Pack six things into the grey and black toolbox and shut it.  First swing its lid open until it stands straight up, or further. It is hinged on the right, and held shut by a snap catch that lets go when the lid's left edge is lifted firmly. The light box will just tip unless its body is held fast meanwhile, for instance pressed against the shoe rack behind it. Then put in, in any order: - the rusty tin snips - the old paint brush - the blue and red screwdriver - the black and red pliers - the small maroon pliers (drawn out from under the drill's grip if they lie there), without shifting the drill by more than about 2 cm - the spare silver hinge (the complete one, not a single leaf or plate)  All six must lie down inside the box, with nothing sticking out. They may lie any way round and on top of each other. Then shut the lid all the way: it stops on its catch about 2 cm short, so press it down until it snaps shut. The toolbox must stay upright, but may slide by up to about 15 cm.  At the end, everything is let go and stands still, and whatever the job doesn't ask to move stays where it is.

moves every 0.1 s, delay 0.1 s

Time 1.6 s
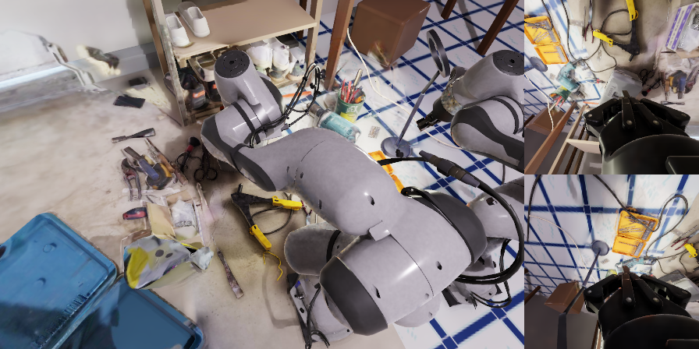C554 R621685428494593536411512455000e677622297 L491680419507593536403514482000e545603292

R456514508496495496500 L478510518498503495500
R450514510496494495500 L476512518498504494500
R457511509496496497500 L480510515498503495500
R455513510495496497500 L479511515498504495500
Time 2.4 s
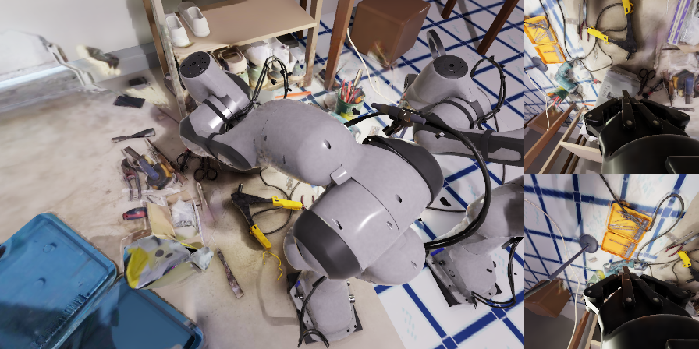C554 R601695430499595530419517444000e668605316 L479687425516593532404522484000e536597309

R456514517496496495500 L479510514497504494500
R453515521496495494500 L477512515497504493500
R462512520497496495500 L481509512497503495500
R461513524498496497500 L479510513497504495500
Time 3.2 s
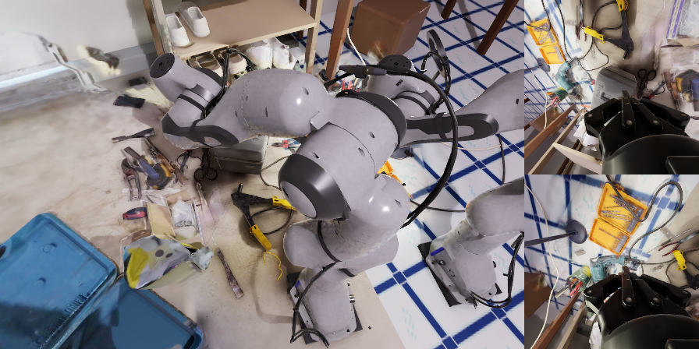C554 R582703436504597524426519435000e654595339 L469693429526592528406531487000e531595329

R461514530501499504500 L478512515496504495500
R458515533502499505500 L476513516496504494500
R466511527501499504500 L479511513497504496500
R466512530501499504500 L477513513497504496500
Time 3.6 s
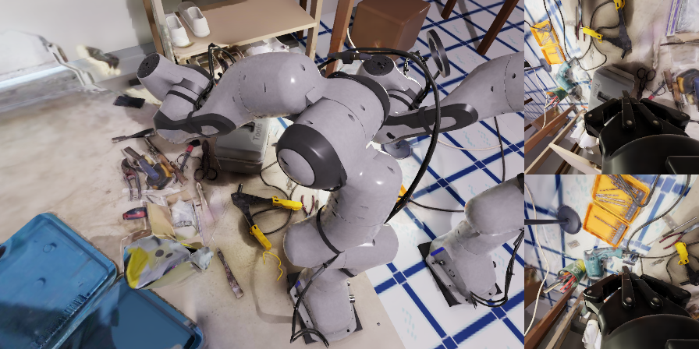C554 R572707442501597525428518433000e648594351 L463696432531592525407535487000e530596343

R464512533501499504500 L477515514497505495500
R461513537502499505500 L475516514496505493500
R467511531501500505500 L479513512497504495500
R466513532500499505500 L480516514497504495500
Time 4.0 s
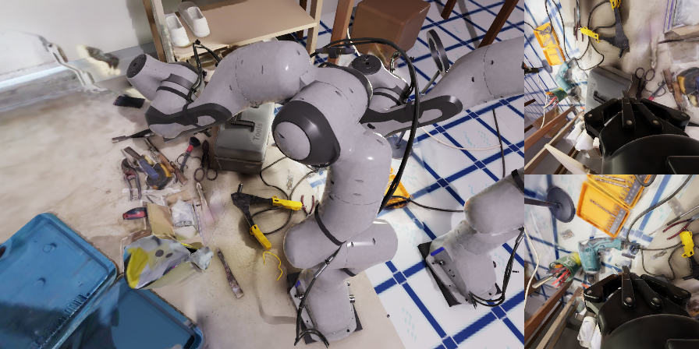C554 R564711449498597526429517432000e644595363 L458700435536591522408539489000e528600357

R465513535501499505500 L482517517497504494500
R462513539501499506500 L481518519497505493500
R469511533501499505500 L484515515498504494500
R468512535501499505500 L484517516498504495500
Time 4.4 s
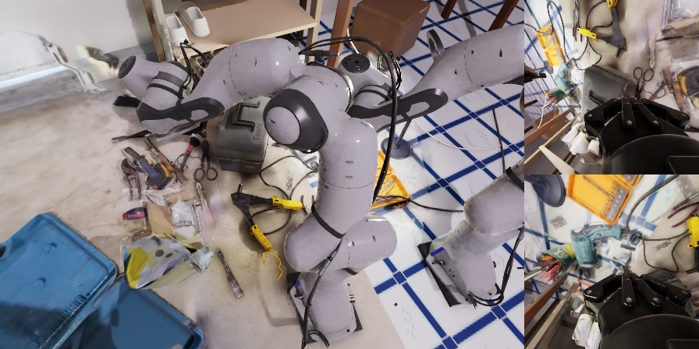C554 R555715458493596526430514430000e640598376 L452706439541590517410543489000e523608369

R467513538502499505500 L486518518498504494500
R464513541502499506500 L487519520498504494500
R470511534501500505500 L489515516499504495500
R468513534501499505500 L490518517499504495500
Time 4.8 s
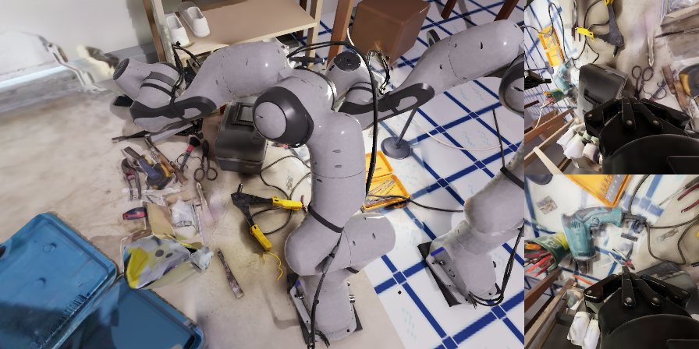C554 R548719466488596527431511429000e637603387 L449711442545588514412546489000e518615377

R465513536502499505500 L492519518499504494500
R461513539503498505500 L493520520499504493500
R467511532502499504500 L494516517499504494500
R466512534502499504500 L495518517499504494500
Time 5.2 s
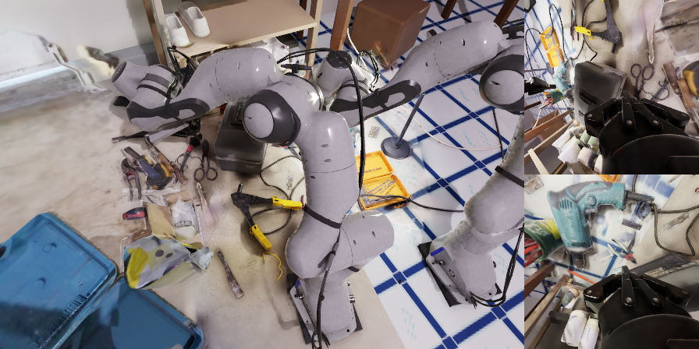C554 R540723474484595527432509428000e634608396 L447717446549587511414550490000e512623382

R465513536502499505500 L496519518498504493500
R461513541503498505500 L497521520498503493500
R468511535503498504500 L497516517498502494500
R467512535503498504500 L503518515498501495500
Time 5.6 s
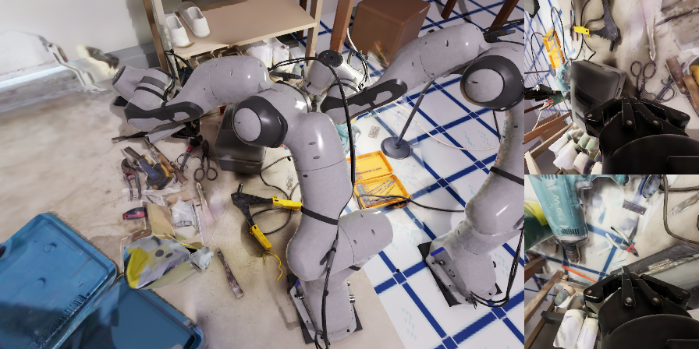C554 R532727482480594527432506427000e630615403 L446724450553584507416554492000e507631386

R465512537503498503500 L510519514498501495500
R464510537503498502500 L519517510499501495500
R464510537503498501500 L525515507500500496500
R466511535 L528512503
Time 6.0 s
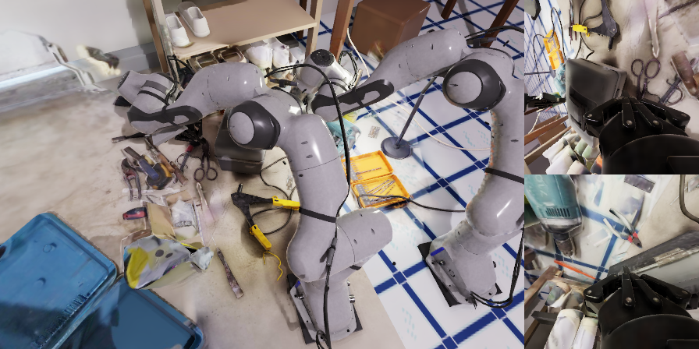C554 R524730490476593527432504427000e626623409 L448730453556583504418556493000e505636389

R468511534 L530511500
R471507533503498499500 L529506495502496497500
R474503532504497501500 L528500489502494496500
R475501531505496502500 L526494485503492495500
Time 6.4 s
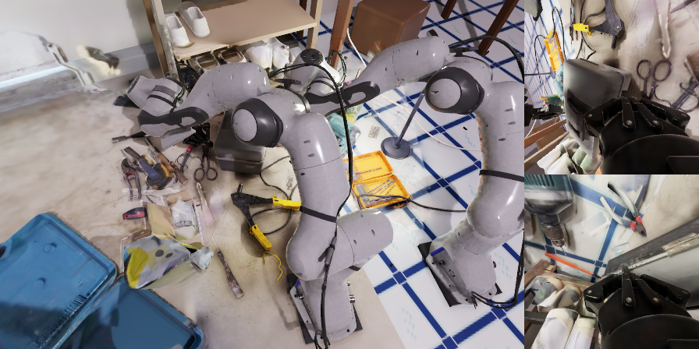C554 R516733496474592528432503426000e621631414 L454736453558582502419558492000e507636390

R477500531506496502500 L525491483504491494500
R474498530506496503500 L528490483504491493500
R470498528507495504500 L531491484504491493500
R467497527507495505500 L533492486504491493500
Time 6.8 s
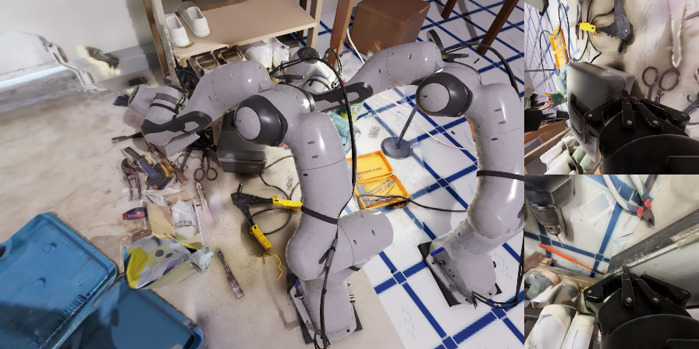C554 R512734502472591529434504425000e618637416 L458736449561579506422561488000e509631388

R465498526507495505500 L534492488504492493500
R463498525507495506500 L535493489504492493500
R462498524507495506500 L534492491504492494500
R461498522507495507500 L534493492504491494500
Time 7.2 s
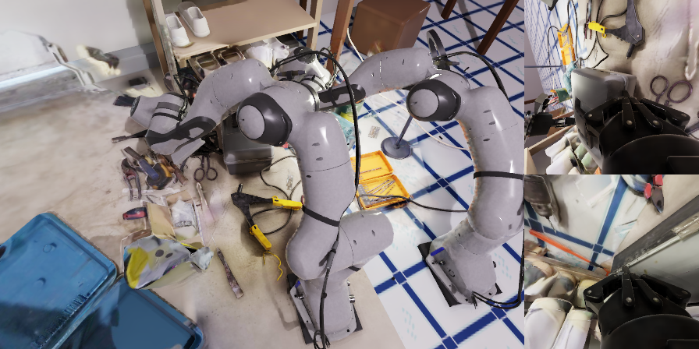C554 R505734508467589532437504423000e615645418 L464735444565575512427566483000e511626385

R460498521507495507500 L535492494504491494500
R468497516506496506500 L529492496504493495500
R476497511504497504500 L522492499503495497500
R493489500501499502500 L508490504505495494500
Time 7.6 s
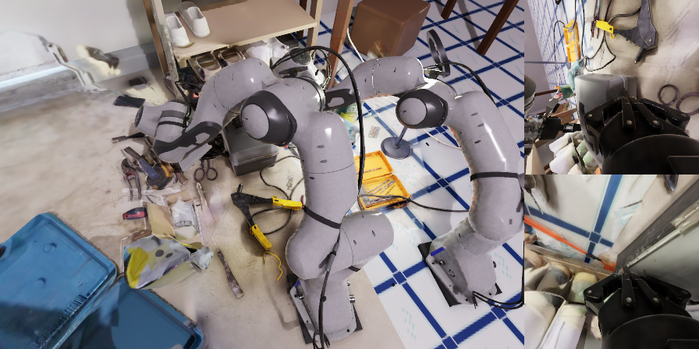C554 R498734512462586535439505421000e612652419 L470735442567572518431570479000e513622382

R508481490499501499500 L497487508506493490500
R519474481498503498500 L488485511508492487500
R520475481497503497500 L488488509506494488500
R528474473496504496500 L483490510506494488500
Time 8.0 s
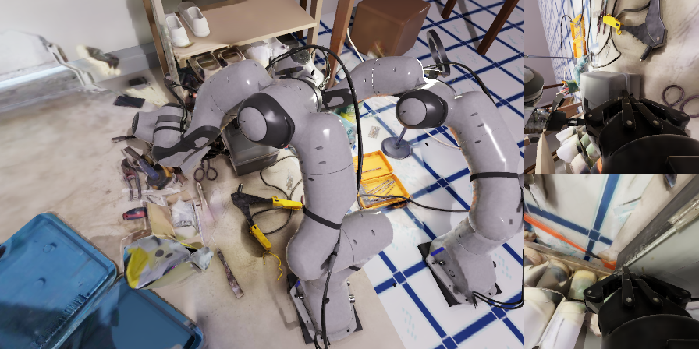C554 R498732511462586535438505421000e612651418 L469733443571566525438575478000e510623381

R535476467495505495500 L481491513507494487500
R541478459493506493500 L478490517507494485500
R535483466494505494500 L483493514505496488500
R534486460494505494500 L484495516505495488540
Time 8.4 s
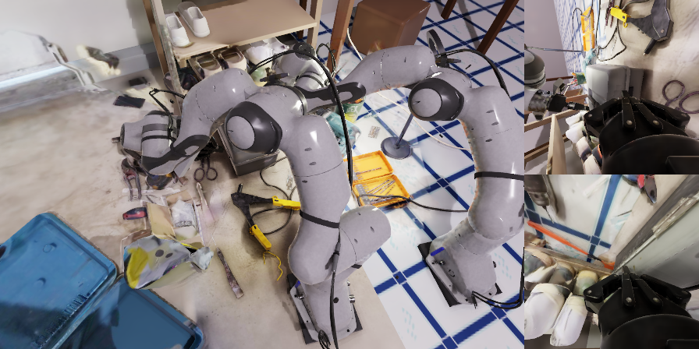C554 R503726505465587533436504423000e615640416 L464730444576556533448583480000e503627380

R532490455494506493500 L486496519505495487540
R531493447493507493500 L487495523506494485540
R527493457495506494500 L489496518505495488540
R527492456495506494500 L491499521505495487540
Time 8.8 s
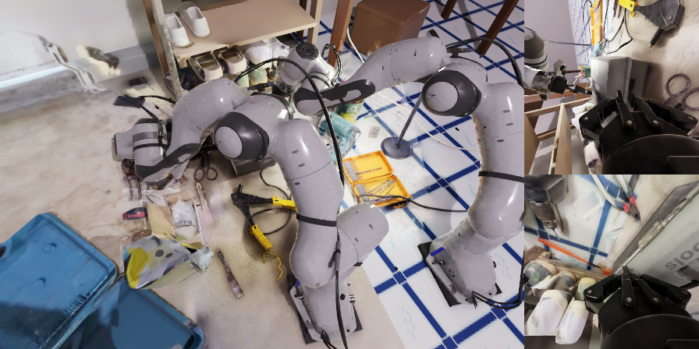C554 R508724495470590530434503425000e618630412 L460730448579546540458589482026e497634380

R527491454495506493500 L494500524506495486540
R528492449494507493500 L496500529507494485540
R524491458496506494500 L497500523505495488539
R524490457496506494500 L497501524505495488530
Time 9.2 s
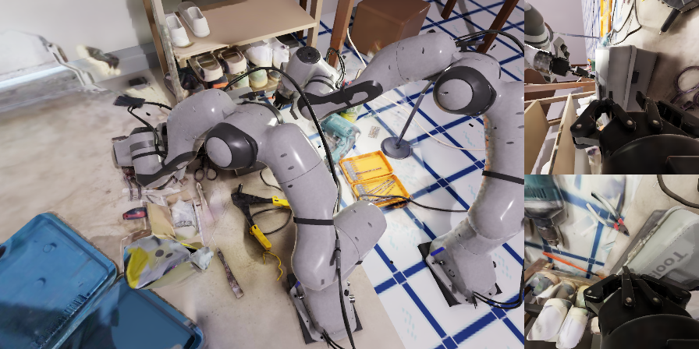C554 R512724484475593527431502428000e620623407 L458731454581534547469594485063e491641380

R526491455496506494500 L497500526506495487521
R528491450495507493500 L497499530507494485512
R524491459496506494500 L497499523505495487500
R523491457496506494500 L497499514503497491500
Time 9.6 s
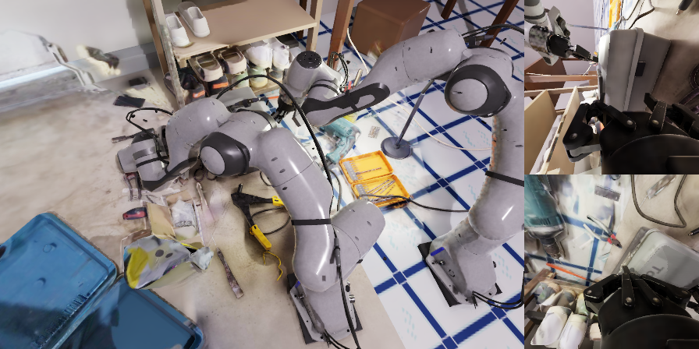C554 R516724473480595524428502430000e622617401 L458733461581523553480597488088e488647380

R523491455496506494500 L497496507502499495500
R524492450495507494500 L496492504502500497500
R520492460496506495500 L497490504501500497500
R515493458496506495500 L498491503501500497500
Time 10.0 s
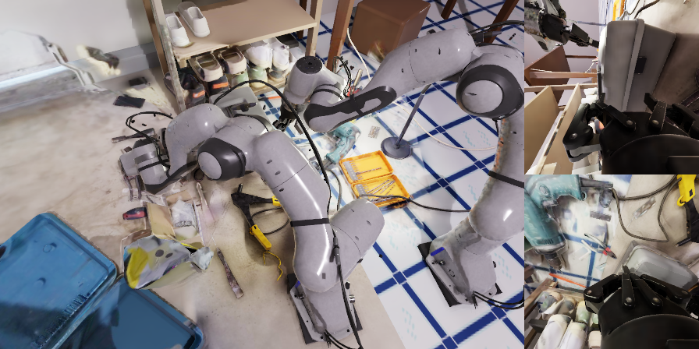C554 R519724463484596521426503433000e623613396 L458735463581520555484598489088e486651380

R511495456496507494500 L499492503501500497500
R507497451496507494500 L499493502501500497500
R499500451503505501500 L499493502501500497500
R492501454510503508500 L499494502501500497500
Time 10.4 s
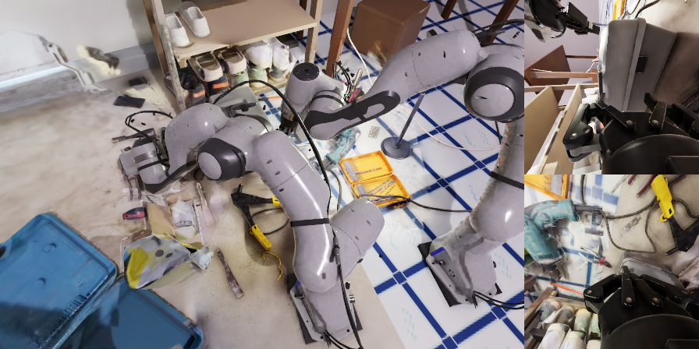C554 R521724451489598518423503436000e624610392 L458734463581520555484598489088e486651380

R485504460516502513500 L499494502501500497500
R481507465519501515500 L499495502
R487504476514501512500 L499496502
R482504479513501512500 L499496502
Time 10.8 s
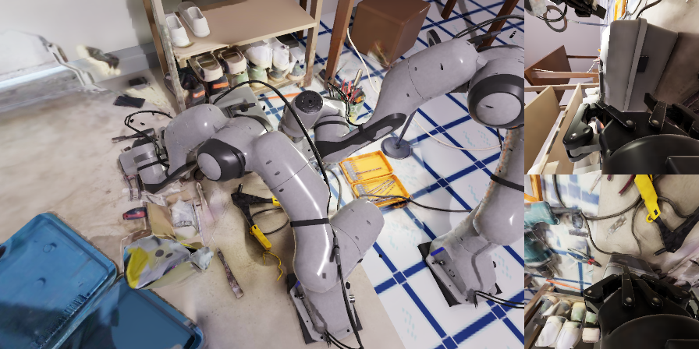C554 R514728437479593531422503437000e621609386 L458733463582519555484598490088e486651380

R476502483514500513500 L499496502
R477502487513500512500 L499496502
R472507483512500513500 L499496502
R469509484511500513500 L499497502
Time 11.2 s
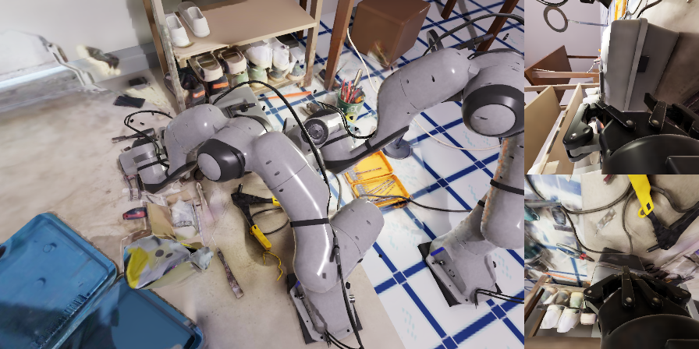C554 R508730431469585543422503437000e617609381 L458733464582518555485598490088e486651380

R466508486511500513500 L500498501
R471506492508500510500
R472504495507500508500
R475503499507500507500
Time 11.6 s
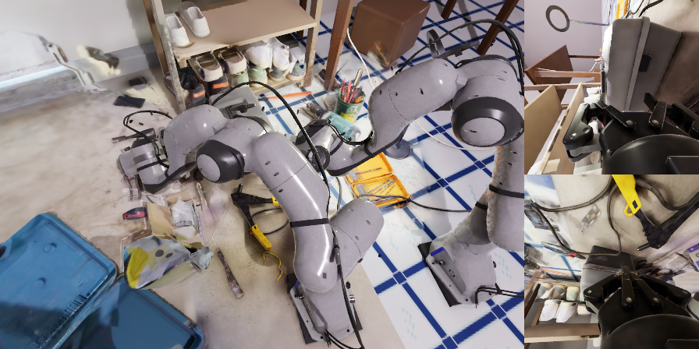C554 R502733425460577550423501437000e611612378 L458732464582517555486599490088e486652380

R477501501508501507500
R479501501508501507500
R481501501507501506500
R483500501506501505500
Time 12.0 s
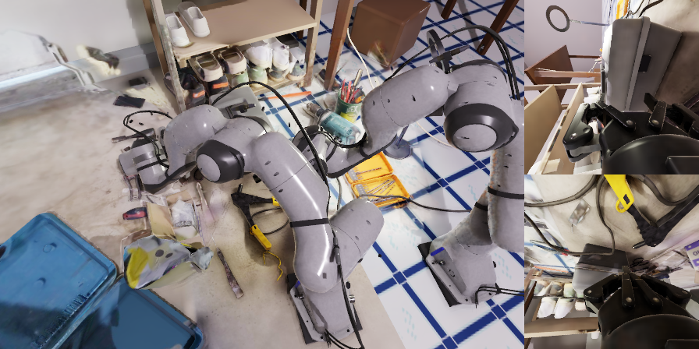C554 R497734424456572554423500436000e608614377 L458732464582517555486599490088e486652380

R484500501506501505500
R485499501506500505500
R485499501505500505500
R488498502504500504500
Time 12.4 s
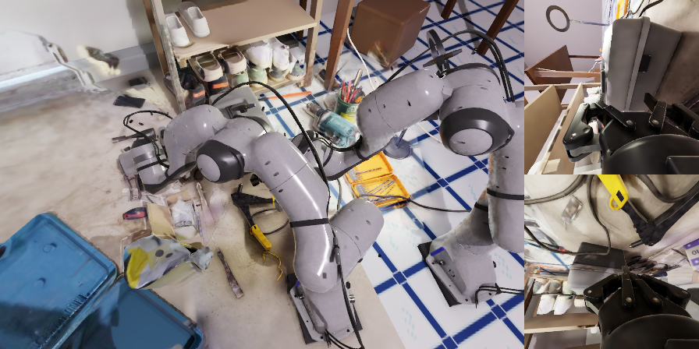C554 R494735422453568557423500436000e606615376 L458732464582517555486599490088e486652380

R490498503503501503500
R492497504503501502500
R492496504503501502500
R493496504502500502500
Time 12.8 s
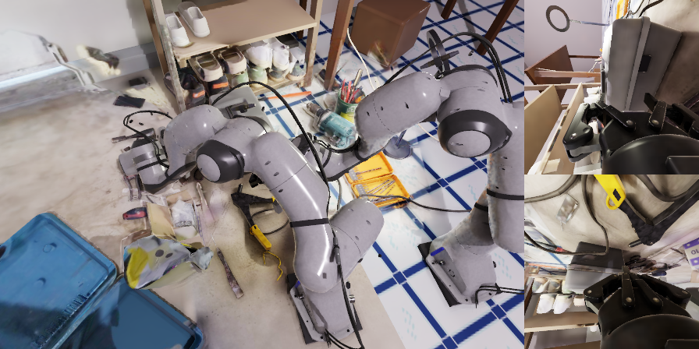C554 R493736422452567557423500436000e605616376 L458732464582517555486599490088e486652380

R493497504
R493497504
R493497504
R494497504
R494497504
R494497504
R494497504
R494497504
R494498503
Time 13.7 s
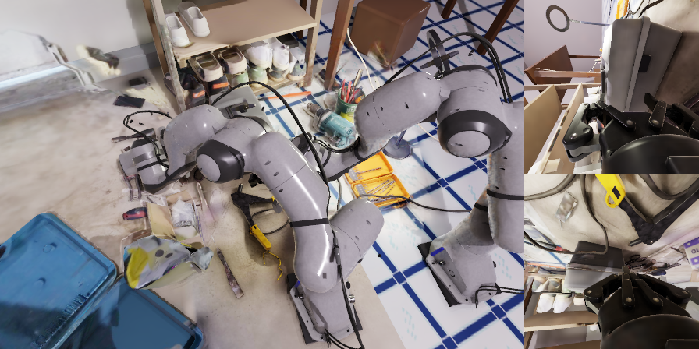C554 R493735422452566558423500436000e605616376 L458732464582517555486599490088e486652380

R496499502
R497500500
hold
hold
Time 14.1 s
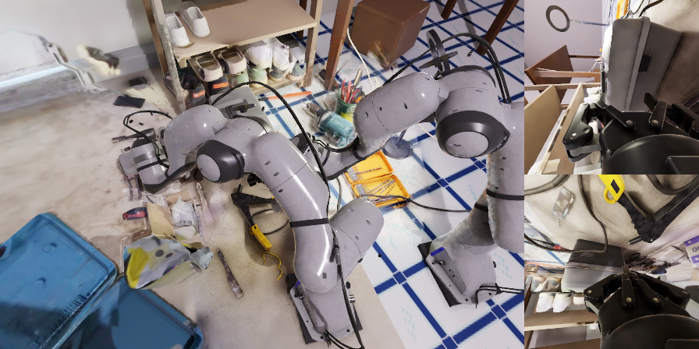C554 R492735423451565558423499436000e604617376 L458732464582517555486599490088e486652380

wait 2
R495507507
R489515513
R485522518
R481527520
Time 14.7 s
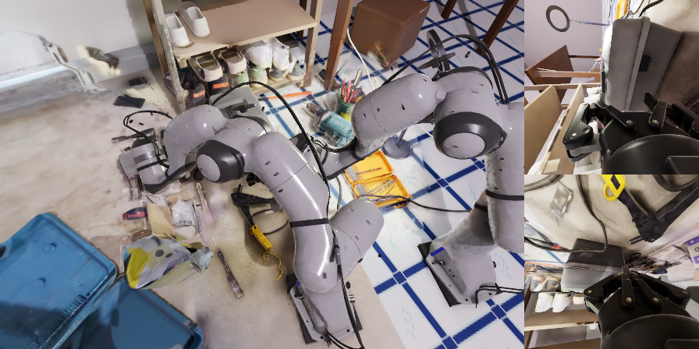C554 R491736424451565559423500436000e603617376 L458732464582517555486599490088e486652380

R480528522
R480527523
R483520522501501501500
R487513521502501502500
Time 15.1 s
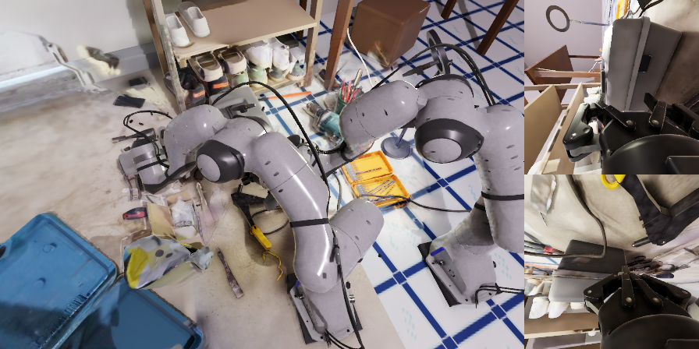C554 R486744430452564560422501437000e597625379 L458732464582517555486599490088e486652380

R490506519503501502500
R492501519503501502500
R494499519503502502500
R495499521503502502500
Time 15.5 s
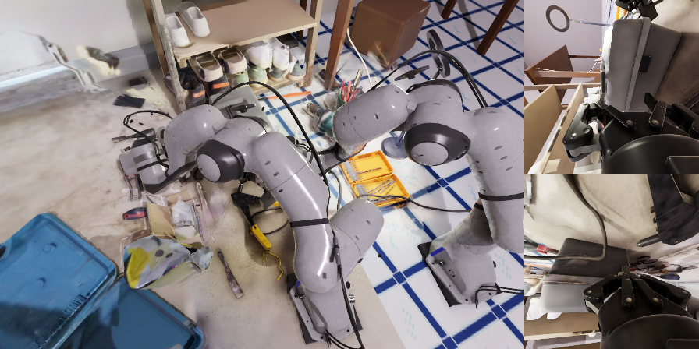C554 R483746435451561562422502437000e594630381 L458732464582517555486599490088e486652380

R500499523504503502500
R504499524505503502500
R505498525504503502500
R506497528504503502500
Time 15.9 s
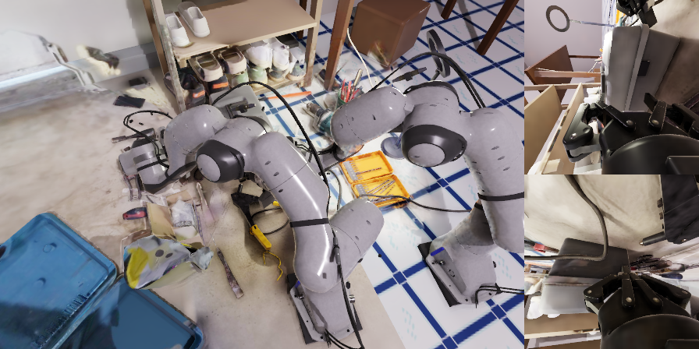C554 R482747437451559564422502438000e594631381 L458732464582517555486599490088e486652380

R505495532504503501500
R505494536503504501500
R504493539503504500500
R504492543503504501500
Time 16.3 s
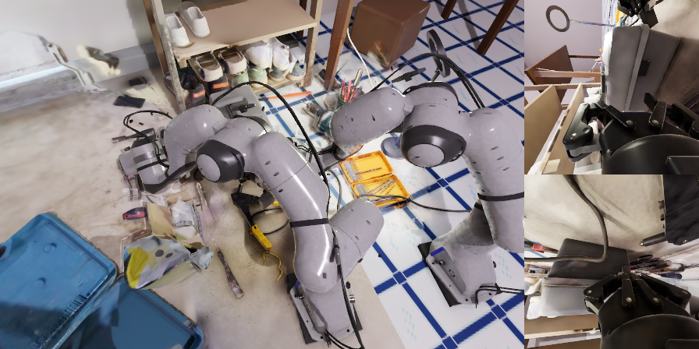C554 R482747437450558564422501437000e594631381 L458732464582517555486599490088e486652380

R503492546503504501500
R503491549503504501500
R502491550503504501500
R502490553503504500500
R502490556504504500500
R501489558504504500500
R501489558505504500500
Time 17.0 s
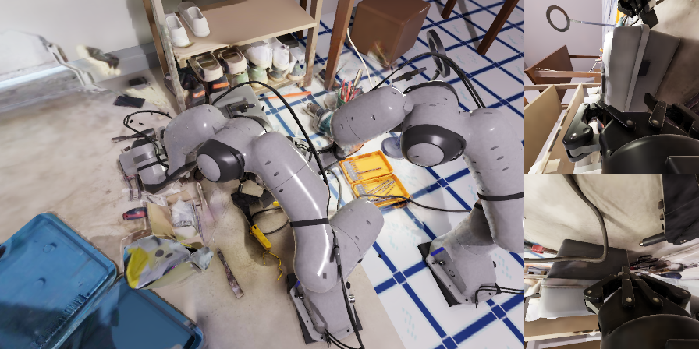C554 R482747437449559563422501437000e594631382 L458732464582517555486599490088e486652380

R501489558505505500500
R501489558506505500500
R502489558506505500500
R502489558506505500500
R502489558506505500500
R502489558506505500500
R502489558506505500500
R502489558506505500500 L502501501
R502489558506505500500 L505501502500501500500
R502489558506505500500 L506501502
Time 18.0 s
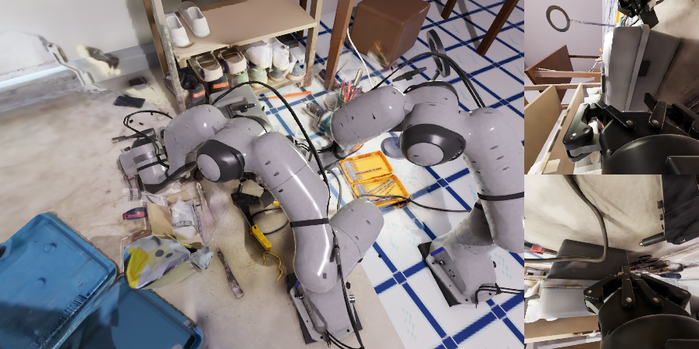C554 R482747437449560562423500437000e594631382 L458732464582517555486599490088e486652380

R502489558506505500500 L508501503500502500500
R502489558506505500500 L509501503500503500500
R502489558506505500500 L508501502
R502489558506505500500 L509501502500503500500
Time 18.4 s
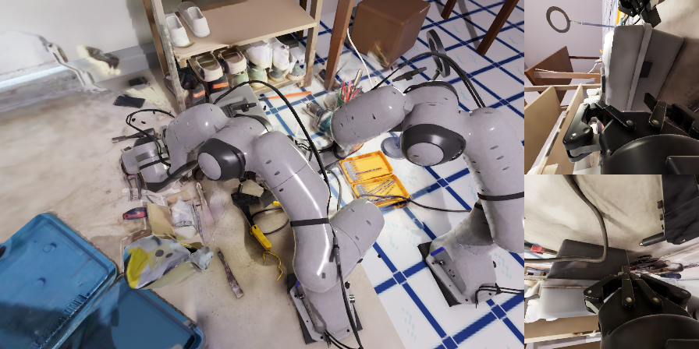C554 R482747437449560562423500437000e594631382 L460732465583517554486599490088e486652381

R502489558506505500500 L509501501500503500500
R502489558506505500500 L509501500500503500500
R502489558506505500500 L510502500500503500500
R502489558506505500500 L510501500
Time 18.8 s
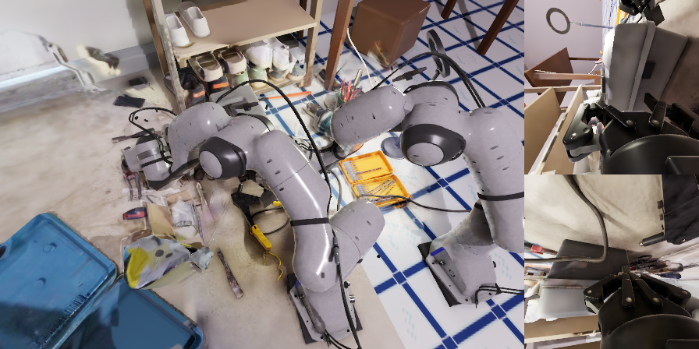C554 R482747437449560562423500437000e594631382 L462733466584517552486599490088e487651382

R502489558506505500500 L509501499
R502489558506505500500 L510501500
R502489558506505500500 L510500500
R502489558506505500500 L509500500
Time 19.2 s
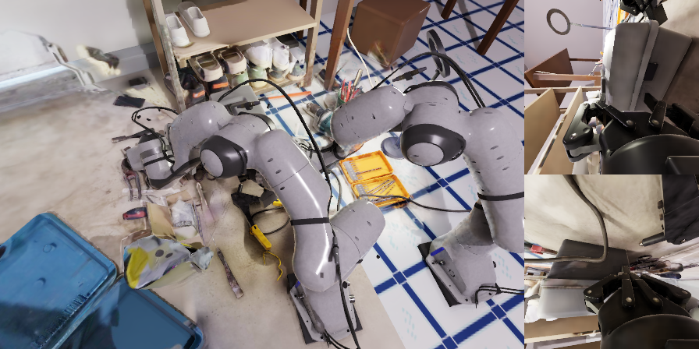C554 R482747437449560562423500437000e594631382 L464733467584516551487599490088e488651382

R502489558506505500500 L509501501
R502489558506505500500 L510501501
R502489558506505500500 L508502501
R502489558506505500500 L509502502
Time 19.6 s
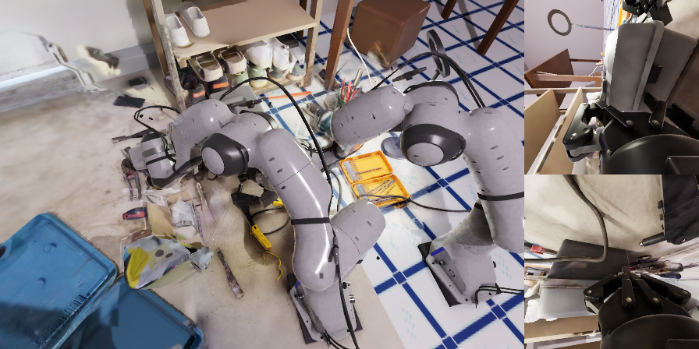C554 R482747437449560562423500437000e594631382 L467732467585516551488599490088e489650383

R502489558506505500500 L509502502
R501489558506505500500 L508502502
R501489558506505500500 L511502503
R501489558506505500500 L513502504
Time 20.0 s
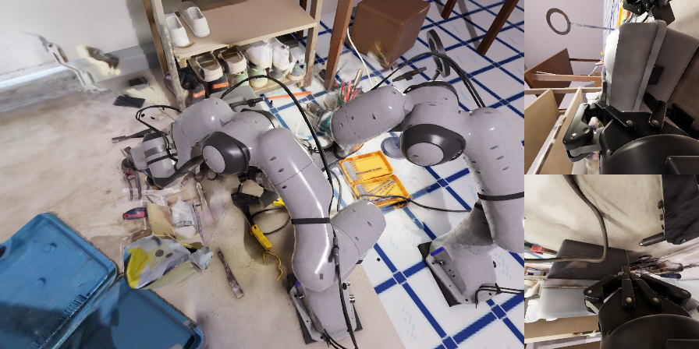C554 R482747437449560562423500437000e594631382 L467732467584516551487599489088e490649383

R501489558506505500500 L514502504
R501489558506505500500 L517502505
R501489558506505500500 L519502506502502501500
R501488558506505500500 L520502506502503501500
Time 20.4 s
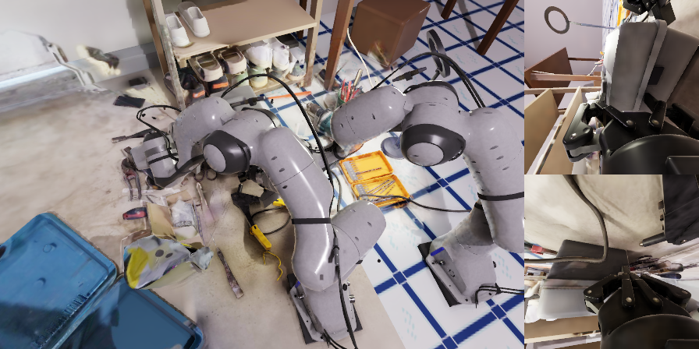C554 R482748437449560562423500437000e594631382 L468732468584517552486598489088e490648383

R500487557506505501500 L500500500500500500500
R500486557506505501500 L500500500
R499485556507505501500
R499485556507505501500
R499485556507505501500 L500493499501501500500
R499485556507505501500 L500486499502502500500
R499485556507505501500 L500483499
